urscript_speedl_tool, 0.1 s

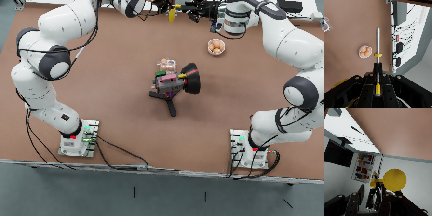R 128 801 848, -85 30 43, -38 21 -90, 38. L 48 821 884, 48 77 42, 21 -56 80, 5. Camera 1276, 1 93 36, 100 -1 0

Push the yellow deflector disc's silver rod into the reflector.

speedl(in_tool([0.000, 0.000, 0.000, 0.00, 0.00, 0.00]), a=5) # right
rq_move(146) # right
speedl(in_tool([0.000, 0.000, 0.000, 0.00, 0.00, 0.00]), a=5) # left
rq_move(255) # left
